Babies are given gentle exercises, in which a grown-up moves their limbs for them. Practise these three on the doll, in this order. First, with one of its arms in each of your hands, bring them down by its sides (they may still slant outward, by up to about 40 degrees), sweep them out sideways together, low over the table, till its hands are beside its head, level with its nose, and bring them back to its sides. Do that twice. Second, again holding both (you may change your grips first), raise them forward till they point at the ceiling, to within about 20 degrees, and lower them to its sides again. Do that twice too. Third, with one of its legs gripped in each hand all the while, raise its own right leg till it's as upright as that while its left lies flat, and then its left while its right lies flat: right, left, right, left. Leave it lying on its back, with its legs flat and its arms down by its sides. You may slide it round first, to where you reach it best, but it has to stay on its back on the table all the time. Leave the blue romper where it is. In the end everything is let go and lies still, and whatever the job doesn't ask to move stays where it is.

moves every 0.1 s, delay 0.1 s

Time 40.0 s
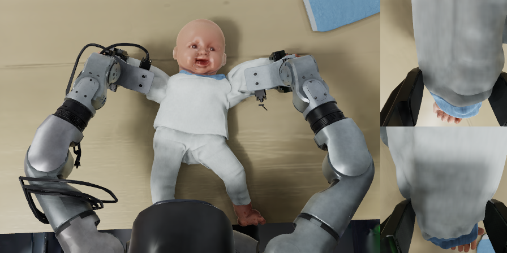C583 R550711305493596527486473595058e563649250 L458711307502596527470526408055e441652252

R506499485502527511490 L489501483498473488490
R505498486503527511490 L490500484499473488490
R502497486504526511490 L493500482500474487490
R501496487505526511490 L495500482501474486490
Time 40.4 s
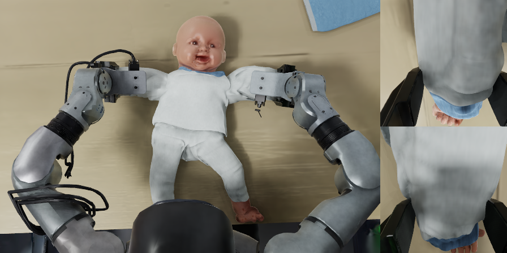C583 R551713297489595528519475595057e569650245 L455713300508596526503526403055e436653247

R498496486507526511490 L499500480502474486490
R497496486508527510490e511513479 L501500479503474487490
R495495485508527508490e508518479 L505499477503474488490
R494494485508527506490 L507498476504474489490e491521479
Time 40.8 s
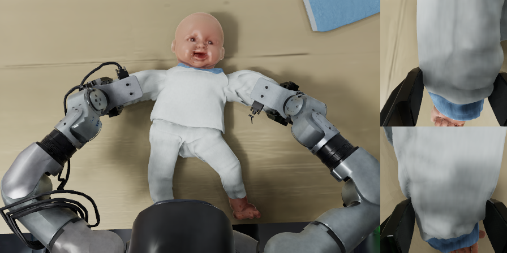C583 R549715289486593535550477583057e572654238 L455715292514593533538526411055e431656241

R492493485508528504490 L509497476504473491490e497528481
R490494484507528504490 L510496478505473493490
R489496483505528503490 L512495480505472495490
R488498481504527502490 L513496480504472496490
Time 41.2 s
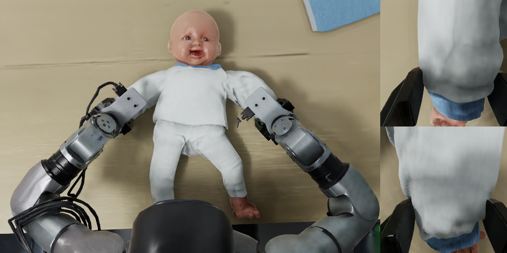C583 R545716283493589546577475559057e570665232 L460717283510591541568524430055e431667234

R488499483503525502490 L512497482503475497490
R489500483501522501490 L510498482502478498490
R492501487500516501490 L507499487501484499490
R495501490500511500490 L504500490500489499490
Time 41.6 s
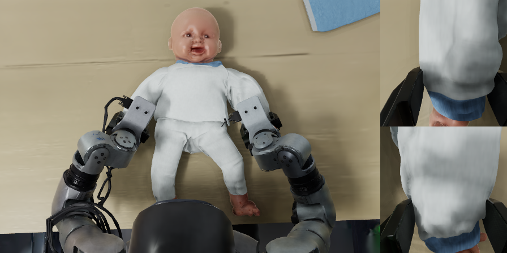C583 R539716277504587550591477533057e560679227 L466717277500588547586523455055e441680230

R500501494500505499514e502500496 L500501494500495500516e495498497
R503501496500502499514e507497498 L499502496500498501516e492496499
R503502497499500498511 L498502497500501502513
R500502497 L501502496
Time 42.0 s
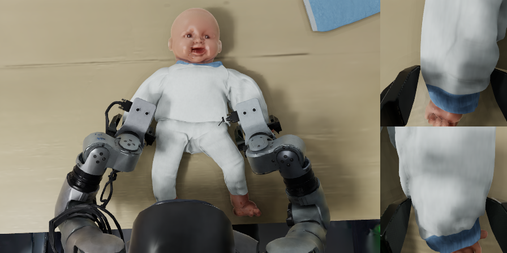C583 R538715276507586550594478525069e558680226 L467716276498588548590523463069e442681229

R501503496 L499502496499502502500
R502503496 L498502496
R502502497 L499502497
R502500498506496503500 L499501498505503495500
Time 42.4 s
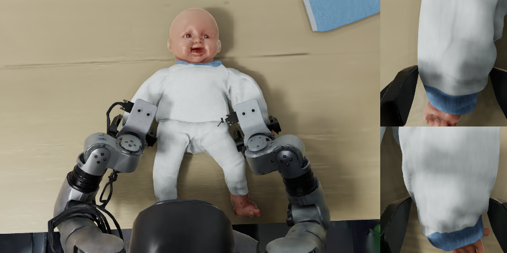C583 R537716276507587549594477526069e559680225 L467716276498588547589523462070e441681228

R502499499513494508500 L498500498511505490500
R502495503523491513500 L496496501520506484500
R498492506528489516500 L496491506526507482500
R494489508531487518500 L500489507529509479500
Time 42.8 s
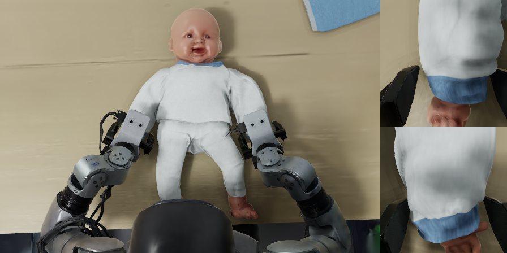C583 R540718273495580560594484529069e566677215 L467718273513582557590514460070e435680217

R492487509532486519500 L504487507530511478500
R496486509533486519500 L503486507530511477500
R500487506533487518500 L500486505530510478500
R501490502530488516500 L497490502527509480500
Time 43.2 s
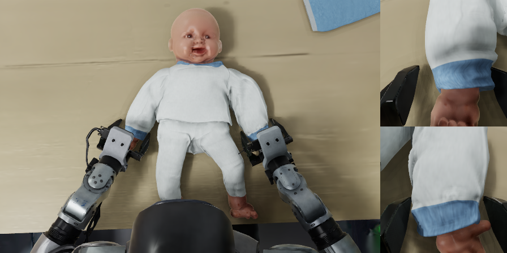C583 R538716275468551580592496539069e571672201 L467716274537553576589503454070e431675200

R502493499526489514500 L494493499524507482500
R504496497519492508500 L494497497517505488500
R505497497513495505500 L494498496511503493500
R504499497506498502500 L496500497505502498500
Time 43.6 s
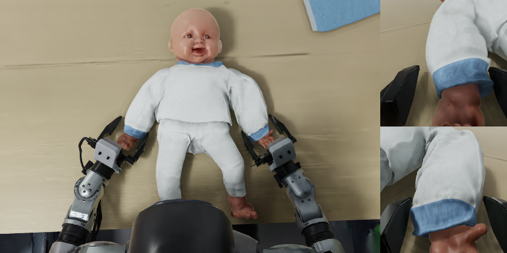C583 R537713276452520585587500549069e565676199 L467713275551522583585498448070e437679197

R503500498 L497501497
R503500498 L498501498
R503500499 L498502498
R503500499 L498502498
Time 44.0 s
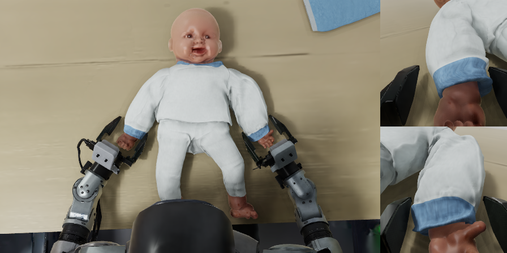C583 R538713275450517585586500551069e564677200 L467713275553518583584499446070e438680197

R503501499 L498502499
R502501499 L498501499
hold
hold
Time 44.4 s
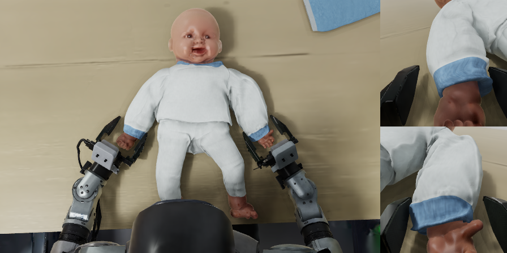C583 R538713275450517585586500551069e564677200 L467713275553518583584500447070e438680197

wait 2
R497502504500501500500 L504502503500498500500
R494504508500503500500 L508503506500496500500
R493504510 L509504507500496500500
R493505507 L508503506
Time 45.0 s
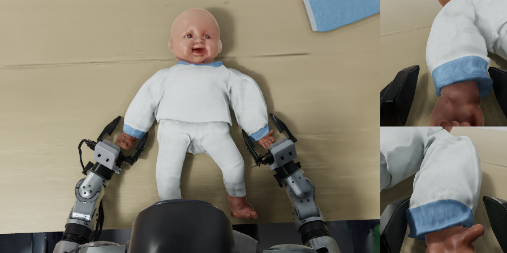C583 R537713277452515587588500548069e563678200 L467714275550518585586499450070e439681197

R496504504 L505501504
R497503501 L503502502
R498502500499499499460 L503501501500501501460
R497501500499499500460 L503501501500501500460
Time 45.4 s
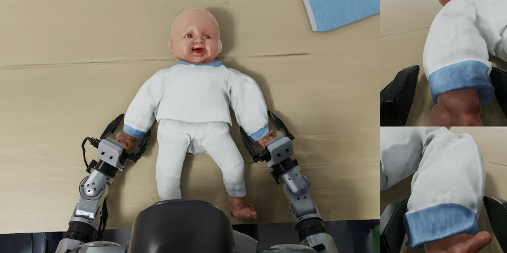C583 R537714278453516587588500547064e563679201 L468714277549518585587499450064e440682198

R497500500500499500460 L502501500500500500460
R497500500500499499460 L502501500500500500460
R497500500500499499460 L502501500500500500460
R497500500500499500460 L502501500500501500460
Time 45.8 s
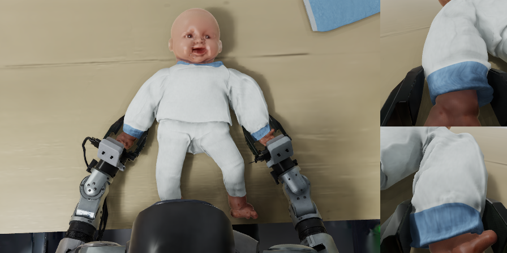C583 R537714278454516587588500547055e563679201 L468714277549518585587499451056e439682198

R498497499497499498490 L501497499497501503490
R499493499494499496490 L500493499494501505490
R498487498488499494490 L501487498489501508490
R497484497484500492490 L501483499485501509490
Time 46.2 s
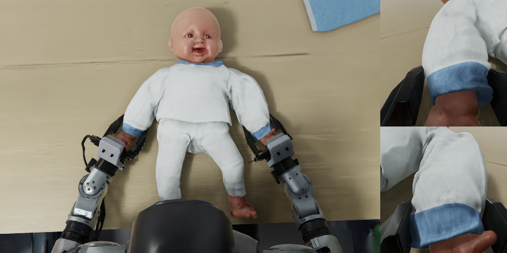C583 R537713278454522586588499547055e566676201 L468713277548523584587501450056e437679198

R495480496481501491490 L502479499483501511490
R495479496480501491490 L502479500481501511490
R495479498480500490490 L501479500481502512490
R496479499480499491490 L501479502481503512490
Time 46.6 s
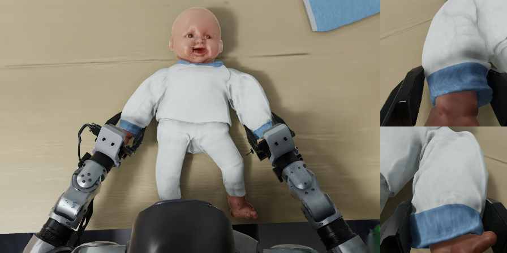C583 R537706278460545580588496547055e574667203 L468706277545547576586503448056e428671202

R497480501480496490490 L500480504481505512490
R499480502480495491490 L500481505482506512490
R499481505480493491490e504485546 L500482506482507512490
R500483506481492491490e499484548 L500484506482508512490
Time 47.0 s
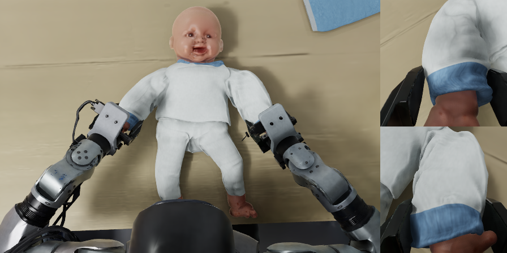C583 R537699280466567566585493552055e579660216 L467699280540568561581505442056e423663217

R500484507481490491490 L501486507482509512490
R500486507481490491490 L502489506482509512490
R498488508481491490490 L503491506482508513490
R497489509481492490490 L504491506483508514490
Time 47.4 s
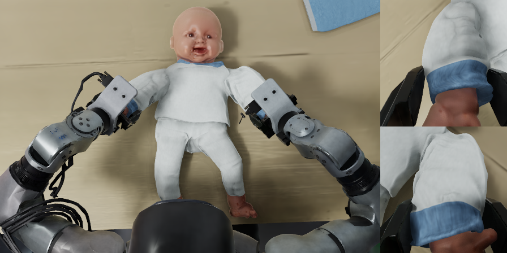C583 R537692284470583547577492563055e576652234 L468692285533583544573507432056e427655236

R495489510482492489490e477466541 L505491507483508515490
R494490510482493488490e473461537 L506492507483508516490e531460532
R492491511482495487490 L508493508483505516490
R491492513483496486490 L509493509484503517490
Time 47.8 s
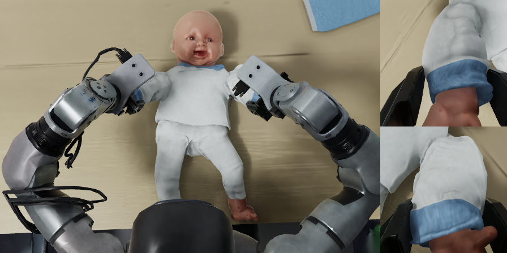C583 R534686288481594527568492573055e566640248 L470687288520595524563507423055e438644250

R491493512483499485490 L512493510485501518490
R490493512483501484490 L512494510486499518490
R491494511485503485490 L510495509487498517490
R493495510487504487490 L508496509488497515490
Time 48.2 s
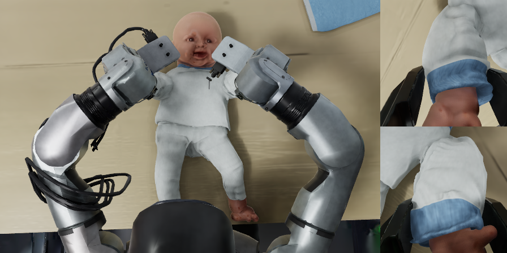C583 R529683292501600509563492578055e548630257 L475683292499600508559507419055e456632258

R496497507490504492490 L504497507492497510490
R498497506493504495490 L502498505495497506490
R500498503497502498490 L500500502497498502490
R500498502
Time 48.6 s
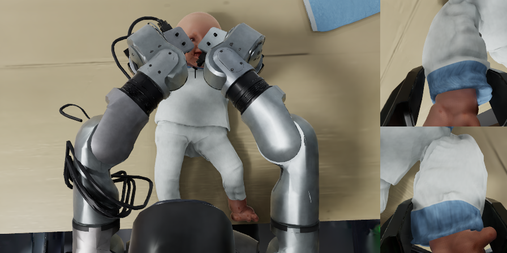C583 R527682294513599498563493577055e532629259 L478682294486599498559507420055e471630259

hold
R499498502
R499498502
R499498502
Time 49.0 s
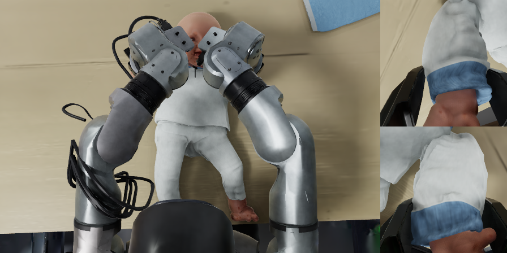C583 R527682294513599497563494577054e531629259 L477682294486599497560506420055e472631259

R498499501
R498498501
R500499500503501504490 L500501499501500496490
R502500498505501507490 L498502497503501493490
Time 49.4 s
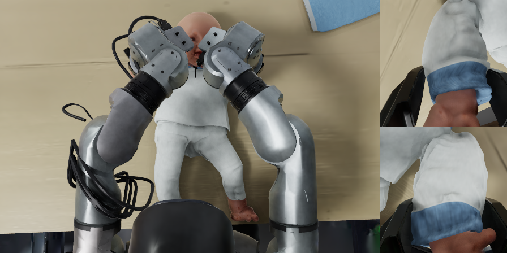C583 R528682294513599497563494577054e533629259 L477682294486599497560506420055e470631259

R503502495509500512490 L495504494507501488490
R504503493512499514490 L494505492510501485490
R503504492515498516490 L495505491512502483490
R500503493517497517490 L499503493514504481490
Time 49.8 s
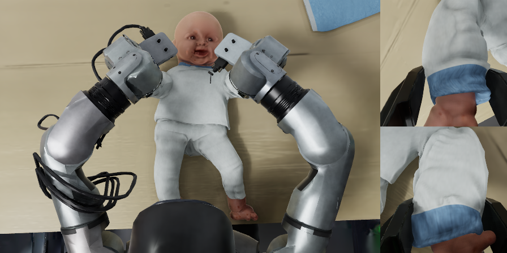C583 R533685291501600505567496574054e548629257 L472685291499600504563504422055e455631257

R497501494519498518490e548513473 L500502494516503480490e448515479
R494499495520499519490e543509468 L503500494517501479490e452511472
R491500494519501520490 L506500492516499478490
R491499495519504520490 L507499492516497478490
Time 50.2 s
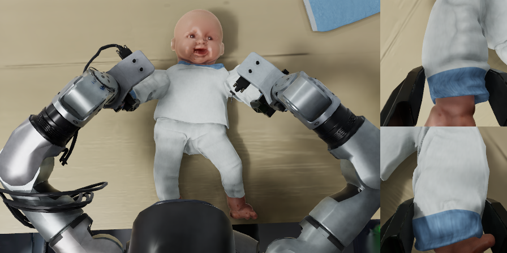C583 R538690286484596522569495572054e567635247 L466690287516597520564505424055e437638249

R490498496520505518490 L507498492516496479490
R490498496520507518490 L509498493517495480490
R490498498521508517490 L510498494518494480490
R490498499522509516490 L511498496519493480490
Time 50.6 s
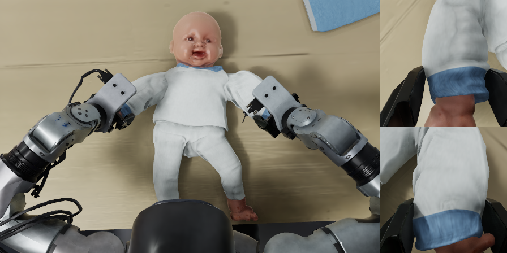C583 R539695281470587539576496565053e578638233 L464696282531588536571503430055e425642234

R489498501523509515490 L512498497520492481490
R490498502524509514490 L512498498521493481490
R491499503524509514490 L512500499522493482490
R491500504525509513490 L512501499522493482490
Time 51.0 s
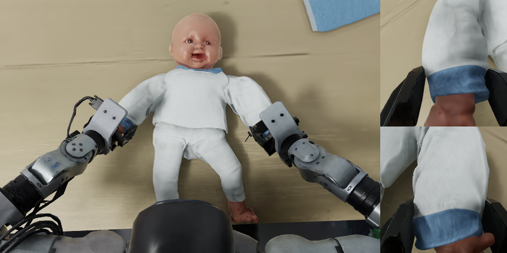C583 R538701275464573558584498555053e581640223 L465701277539574554580502440054e421642223

R493503505525507513490 L510504501523494483490
R494506506525506512490 L507506501523496483490
R497509507525503511490 L505509503524499484490
R499511507525501510490 L502511504524500484490
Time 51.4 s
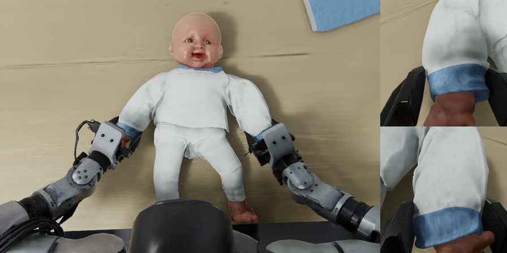C583 R537708273462553576589500545053e581651217 L466708274544554572585500448054e421650220

R500511507523499508490 L502510505522502486490
R500511506520498507490 L500509506520502489490
R501506505515498504490 L500504505515502493490
R501503503511498502490 L500500504511502495490e510521492
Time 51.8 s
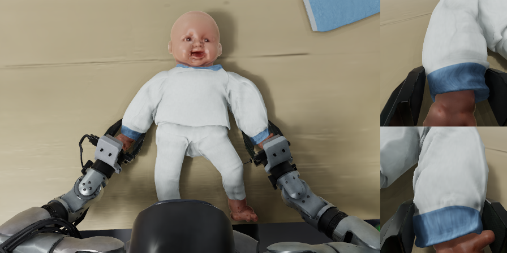C583 R536714275459531586590501543053e577665213 L467714275549529582586499449054e424665218

R500499502506497501490 L500499502506502498490e505510494
R500498502503498500490 L500498502504502500490
R499494501499498499490e504495497 L500494501499502503490
R499491500495499497490e508487498 L500491501496502505490
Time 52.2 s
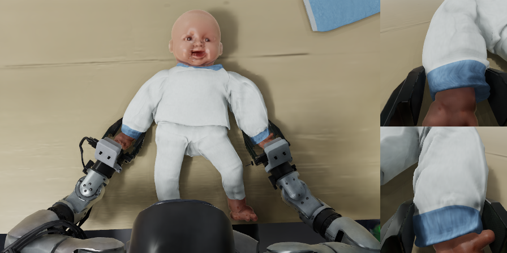C583 R537714275457525587590499544053e575667212 L467715276550523583586499448054e426669217

R499485500490499494490 L502486500491501508490
R498481501486499492490 L503482500487501509490
R496478502483499492490 L504479500484500511490
R495478502482500491490 L505479500482500511490
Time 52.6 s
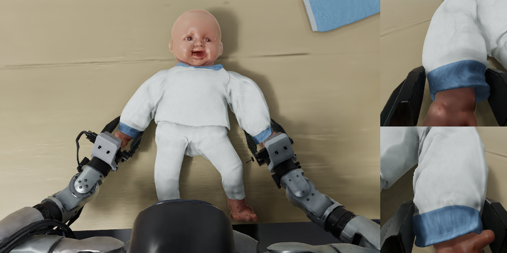C583 R537710275459540582589497545053e579658214 L466710276549537579585502447054e422658218

R495477503481499491490 L506478502482501512490
R496477505482497491490 L505478504482503512490
R498478507482495492490 L504479506483505512490
R498479508482493492490 L503480507483506512490
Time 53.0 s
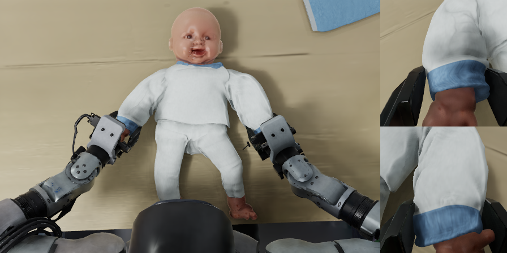C583 R537702276465562570588495548053e582645220 L466702277542561568584504445054e420645221

R498479510483492492490 L502480508483508512490
R498479511483491492490 L502480510483509512490
R498480512484490492490 L503482511484509512490
R497481514484490491490 L504482511485509512490
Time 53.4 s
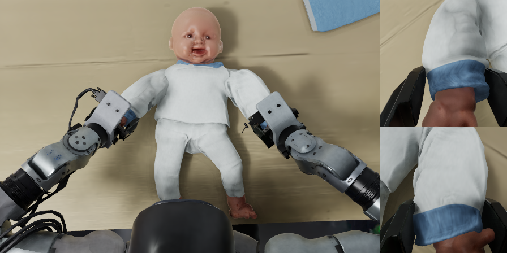C583 R538696280470579553582493557053e580639228 L466696281535579551577506437054e422641228

R495482514484490491490 L505482511485509513490
R494482515484490491490 L507483512485509513490
R492484514484491490490 L509484512485508513490
R490485514485492490490 L510485511485508513490
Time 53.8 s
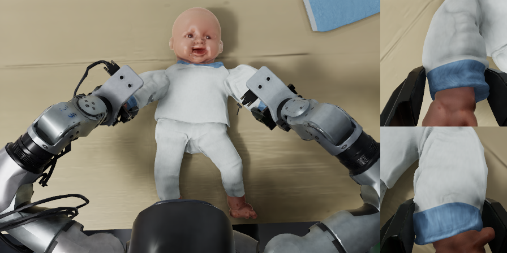C583 R538690285478591534572491569053e572637241 L467690286525591533568508427054e430641242

R488486514485495489490 L512486510485506514490
R486487513484496488490 L514487510485504515490
R484487514485499487490 L515489510486501516490
R483489514485500487490 L516490510486499516490
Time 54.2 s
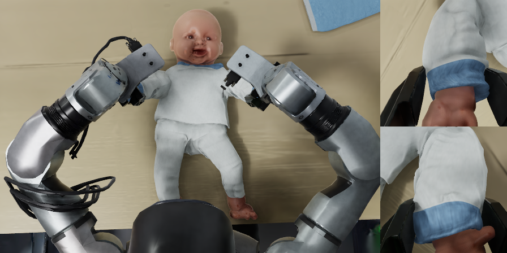C583 R534685290494598516565492575053e557632253 L471685291507599515560508421053e446634254

R485491513487502489490 L514492509488498514490
R486492513488502490490 L512494509489497512490
R490495509491501494490 L509496506492498508490
R493495507494501497490 L507497504494499505490
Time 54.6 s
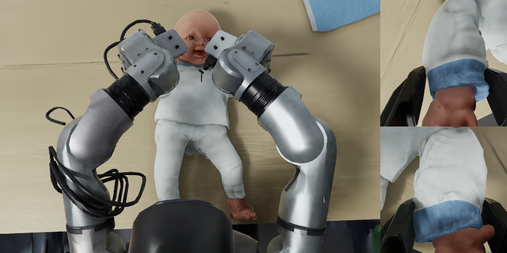C583 R529682294512599501564491576053e537627258 L476682294488599501559508420053e466628258

R495497503 L504499502497500501490
R496497502 L503499501
R496498501 L503500500
R495498500 L503501499
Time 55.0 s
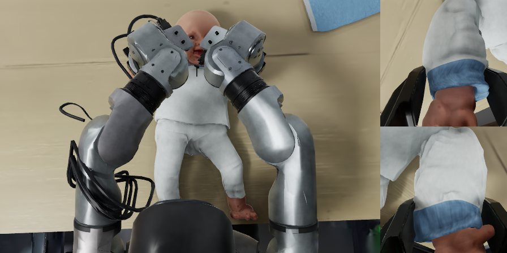C583 R528682295515599497564493577053e531628259 L477681295485599498559508420053e472630258

R495499500 L503501499
R495499500 L503501499
R495499501 L503500499
R496499501 L504500499
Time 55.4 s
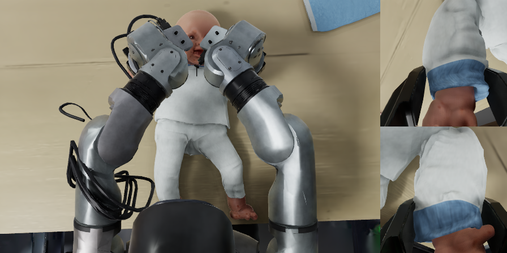C583 R528682295515599497564493577053e531628259 L477681295484599498559508420053e472630258

R498499499503500505490 L502501498501500495490
R500500496505499507490 L499502496503500492490
R501503492509499512490 L497504493506501487490
R503504490512498514490 L496504491509502484490
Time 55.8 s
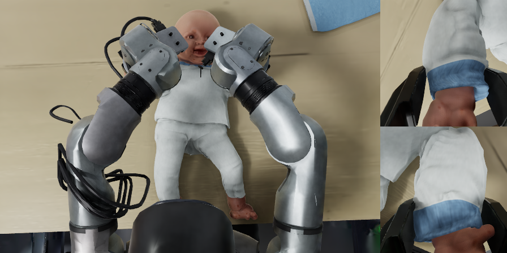C583 R530682294509600500565494576053e538627258 L475682294490599500561506421053e466629258

R502504489514497517490 L497505489512503481490
R499503491517496517490 L499503490514504480490
R497502492518498518490e549511472 L501501491515502479490e447512477
R495501493519499518490e543507467 L504499492516501479490e453508471
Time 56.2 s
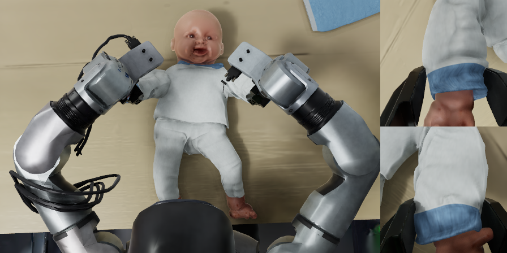C583 R536686289492599513568496573052e559631252 L468687289507599512563505422053e444634253

R492501493519502519490 L507501490515498478490
R493501493520505518490 L507501491516496478490
R492500493520507517490 L508500491516495479490
R491499494520508516490 L509499491517494480490
